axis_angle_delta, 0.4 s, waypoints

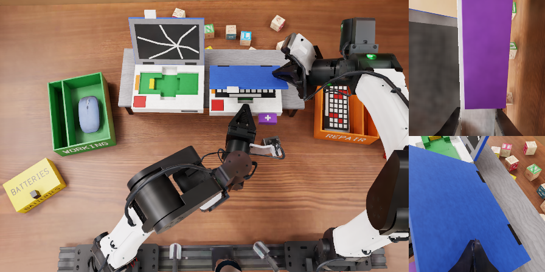R 405 -138 189, 31 75 -59, 91 -42 -4, 0. L 347 -68 103, 97 -25 -7, -6 1 -100, 25. Camera 24 27 902, 31 1 -95, -2 -100 -2

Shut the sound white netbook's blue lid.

right position: -2.0 0.6 -0.8; rotation: -0.67 -0.48 0.57 2.3
left position: 0.0 0.0 0.0; rotation: 0.68 0.73 0.05 1.0; gripper: 0.0
